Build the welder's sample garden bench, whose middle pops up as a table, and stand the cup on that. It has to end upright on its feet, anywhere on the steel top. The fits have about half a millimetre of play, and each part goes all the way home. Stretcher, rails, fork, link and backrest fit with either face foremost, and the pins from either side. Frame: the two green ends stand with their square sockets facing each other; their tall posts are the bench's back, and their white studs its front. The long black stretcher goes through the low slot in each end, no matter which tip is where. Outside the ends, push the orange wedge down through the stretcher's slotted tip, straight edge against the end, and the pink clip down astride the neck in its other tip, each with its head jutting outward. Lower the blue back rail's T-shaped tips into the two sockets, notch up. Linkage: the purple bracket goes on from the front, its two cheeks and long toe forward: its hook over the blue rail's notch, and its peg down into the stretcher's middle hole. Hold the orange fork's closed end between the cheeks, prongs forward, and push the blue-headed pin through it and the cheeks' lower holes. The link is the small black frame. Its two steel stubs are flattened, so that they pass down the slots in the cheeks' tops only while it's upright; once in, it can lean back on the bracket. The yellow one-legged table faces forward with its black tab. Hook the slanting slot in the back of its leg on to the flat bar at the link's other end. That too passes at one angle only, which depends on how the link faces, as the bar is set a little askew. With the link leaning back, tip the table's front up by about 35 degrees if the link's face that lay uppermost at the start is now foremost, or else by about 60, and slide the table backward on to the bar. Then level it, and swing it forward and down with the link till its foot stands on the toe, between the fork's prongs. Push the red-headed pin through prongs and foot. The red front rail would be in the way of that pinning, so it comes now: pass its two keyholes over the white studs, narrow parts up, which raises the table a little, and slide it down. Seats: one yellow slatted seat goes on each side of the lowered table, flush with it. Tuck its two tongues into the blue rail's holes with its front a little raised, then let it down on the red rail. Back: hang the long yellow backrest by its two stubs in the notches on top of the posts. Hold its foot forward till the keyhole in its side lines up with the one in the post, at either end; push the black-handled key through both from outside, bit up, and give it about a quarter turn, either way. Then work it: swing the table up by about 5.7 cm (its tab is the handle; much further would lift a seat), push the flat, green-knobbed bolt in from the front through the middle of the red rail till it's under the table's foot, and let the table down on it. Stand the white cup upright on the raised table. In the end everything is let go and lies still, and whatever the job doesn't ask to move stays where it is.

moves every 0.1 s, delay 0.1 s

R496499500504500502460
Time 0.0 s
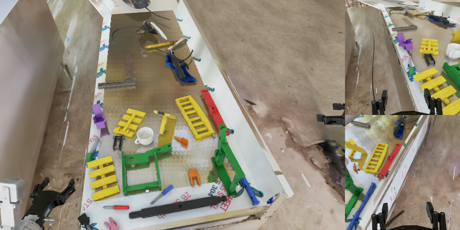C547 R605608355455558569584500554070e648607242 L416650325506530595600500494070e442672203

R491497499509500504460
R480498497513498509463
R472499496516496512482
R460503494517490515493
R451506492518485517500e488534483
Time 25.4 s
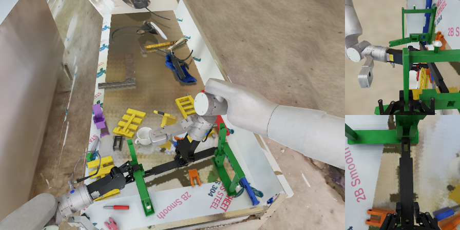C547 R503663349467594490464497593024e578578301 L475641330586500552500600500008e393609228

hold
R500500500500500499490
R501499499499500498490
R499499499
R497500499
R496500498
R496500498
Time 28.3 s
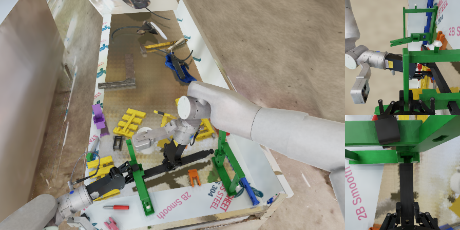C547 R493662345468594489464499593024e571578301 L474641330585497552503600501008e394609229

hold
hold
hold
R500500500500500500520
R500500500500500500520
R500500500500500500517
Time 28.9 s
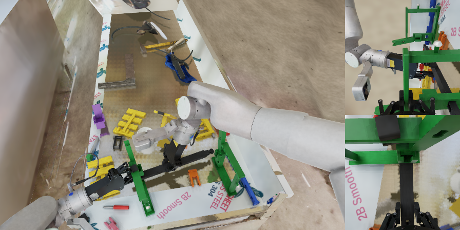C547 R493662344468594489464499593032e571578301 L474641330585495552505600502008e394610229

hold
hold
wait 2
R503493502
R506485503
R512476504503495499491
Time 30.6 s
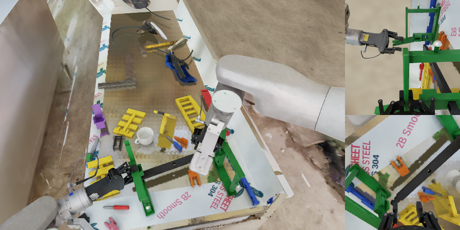C547 R523638345489599511406486532034e590556289 L474641330585495552505600502008e394610229

R532489499512475494500
R528493498510478495500
R525495498509481496500
R520497498508484496500e530510492
R518498498506487497500e528514495
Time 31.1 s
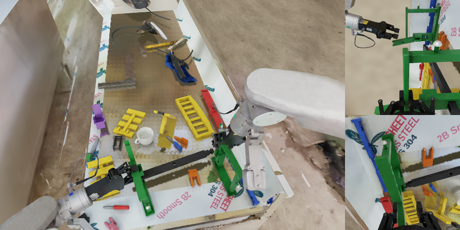C547 R537634345492596528401495488034e604554281 L474641330585495552505600502008e394610229

R512500497504490499500
R510501498503492499500
R505501499502496499500
hold
hold
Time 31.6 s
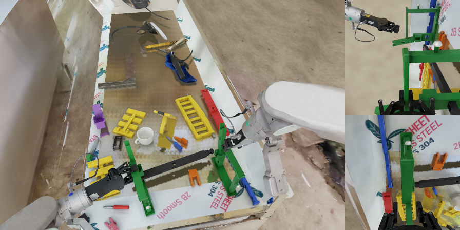C547 R543635344491594532403500474034e612558279 L474641330585495552505600502008e394610229

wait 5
R499505501
R498510503
R498515503
R498516504
R499516504e500511509
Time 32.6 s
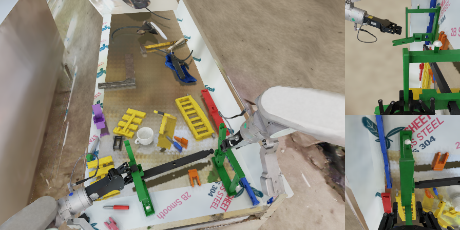C547 R542638346491594533403499474034e612559281 L474641330585495552505600502008e394610229

R500515504e501512508
R499515503
R499515504
R499509502499500501466
R500504500499499500466
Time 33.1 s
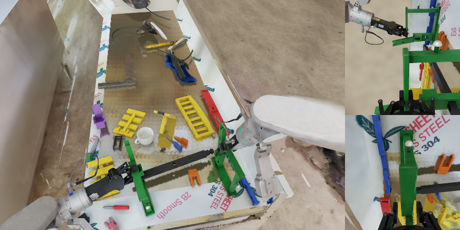C547 R541644348491594533403499474028e611563284 L474641330585495552505600502008e394610229

R501501501500500500479
R501501500500500500479
R501501500500500500479
R500498500
R500495500
R500490500
R500485501
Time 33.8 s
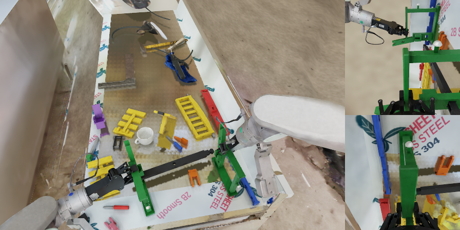C547 R541644347490594532404499474022e611563284 L474641330585495552505600502008e394610229

R499481502
R499480502
R499487502
R499494501
R499498500
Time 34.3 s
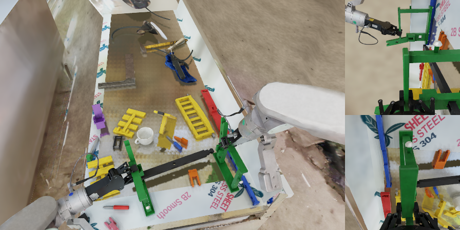C547 R542637348490594532403499474022e611561282 L474641330585495552505600502008e394610229

R499498500
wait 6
R500496501
R501492501
R500489501
R500489501
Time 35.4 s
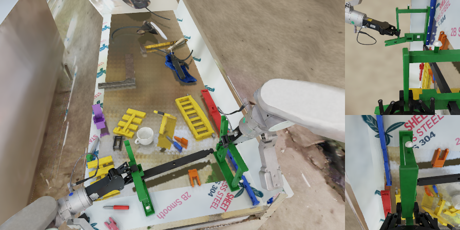C547 R541636348490594532403499474022e611560282 L474641330585495552505600502008e394610229

R501487506500498500490
R503486510501497500490
R506497521501495500490
R509510529501492500490
R503525521499495500490
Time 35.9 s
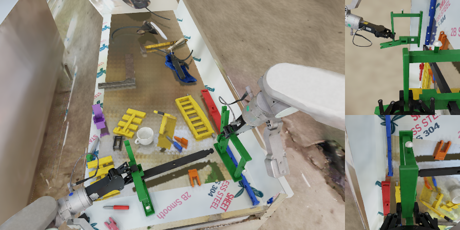C547 R543630354488593534406500467022e611561283 L474641330585495552505600502008e394610229

R495531509
R490527502
R491521500e496512510
R494512499e499509506
R498506498
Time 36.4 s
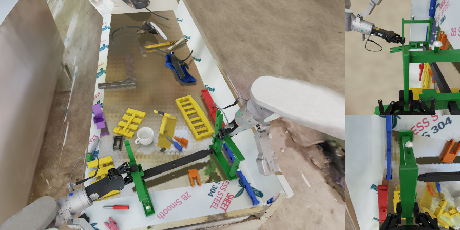C547 R541641359487594532407499464022e609567288 L474641330585495552505600502008e394610229

R500502500
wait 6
R500499500
R499500500
R498501499
R498501499
R498502498
R497502498
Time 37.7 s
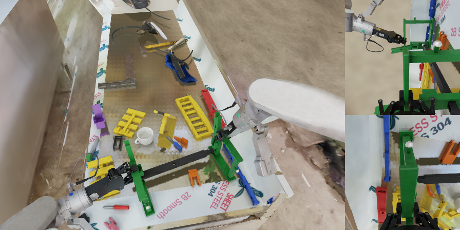C547 R540642358487594532407499464022e608568289 L474641330585495552505600502008e394610229

R496501497
R495501497
R494500497
R494500497
R495500497
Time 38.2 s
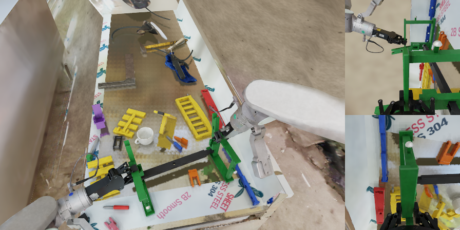C547 R538643358487594532407499464022e607568289 L474641330585495552505600502008e394610229

R495500497
R495500497
R493500497
R491499496
R491499496
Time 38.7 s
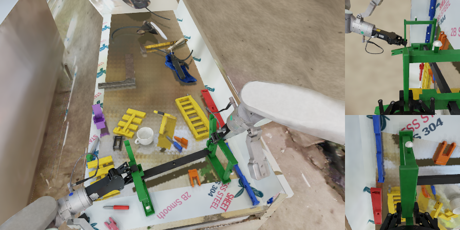C547 R536643357487594532407499465022e606567290 L474641330585495552505600502008e394610229

R492500496
R494500497
R494500497
R493500497
R494499497
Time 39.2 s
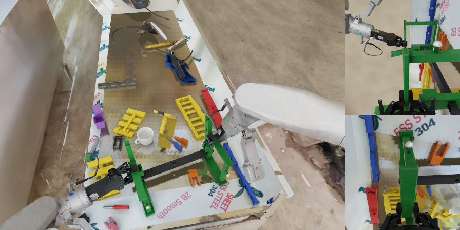C547 R532643356487594532407499464022e604566290 L474641330585495552505600502008e394610229

R497499498
hold
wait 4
R500502500 L502501500500500502493
R500504501 L503503501499499503493
R501505501500499501490 L503502501499499503493
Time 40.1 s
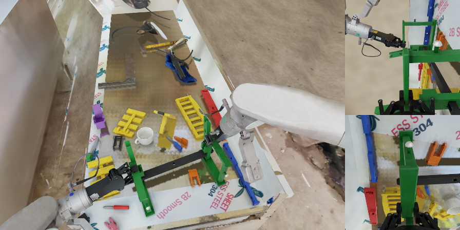C547 R531643355487594532407500464022e603566291 L474642330585496552503600501008e394610229

R501506500 L504501501500500503493
R501504500 L503500500
hold
hold
hold
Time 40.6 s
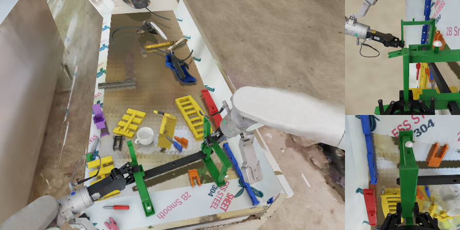C547 R531644355487594532407499463022e604567291 L475642330585499553500600501008e394610228

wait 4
R500500499500499500520 L500500500500500500516
R500500499500499500520 L500500500500500500516
R500500500500500499517 L500500500500500500513
hold
hold
hold
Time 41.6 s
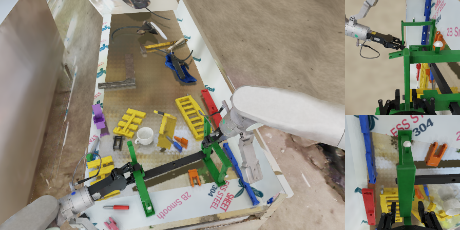C547 R530644355486594532407499463041e604567291 L475642330585499552500600501023e393609228

hold
R503492498 L492501496
R503483495 L485501492
R501470497500506503476 L479498489502501501500
R499463499499512505476 L477495487503502502500
R495462506498521507485 L484486492509506507500
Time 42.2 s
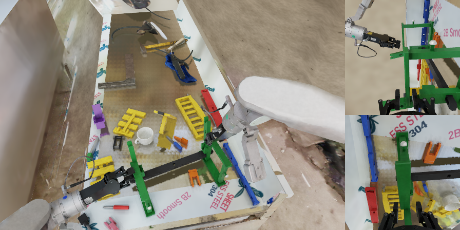C547 R531639353486594531406497466033e604564289 L471642327586499551500600502023e393609225

R491466511497527508500 L493477496515511511500
R488473513495531509500 L501469501519515513500
R488478514495533510500 L506469503520516515500
R488484514495534510500 L509468505522516518500
R487488513494534510500 L510468505522516519500
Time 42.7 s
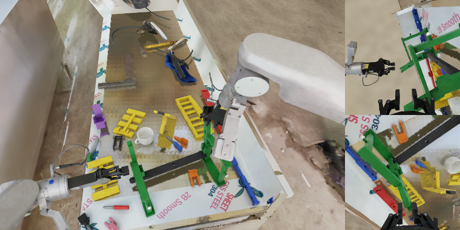C547 R527623357486595530403481517017e597558288 L469632323595507531483594529023e393606228

R486493513493534511500 L511468505522516521500
R486496512493534511500e477497504 L511470505523515522500e509487525
R486501512494534511500e478498503 L511472505523513522500e509485521
R487503514495534510500 L512474505521512522500
R487508513494534511500 L512478504520510522500
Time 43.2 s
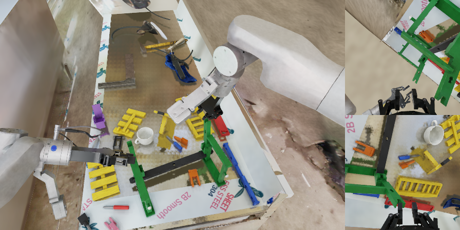C547 R520620364485595527445469578017e586558290 L474619325590541512463559572023e397599240

R486513513493534511500 L511480504520508521500
R485517512493534511500 L510485501517506519500
R485520512493534511500 L510487500515505517500
R485525512493534511500 L508491501513503515500
R485528513493534512500 L507493501511502513500
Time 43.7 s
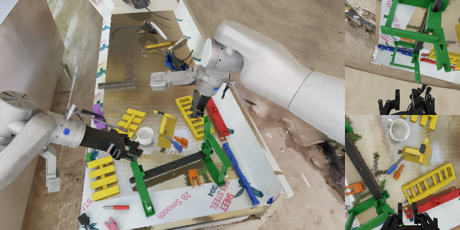C547 R514625370482595526503474596017e579563295 L478612326574565518458523588023e400590245

R486533509493531511500 L505496501509502510500e503485498
R488536506492529510500 L504497501507501507500e502486497
R489535504492524509500 L501499500503500504500
R492530507495521506500
R496531508497519504500
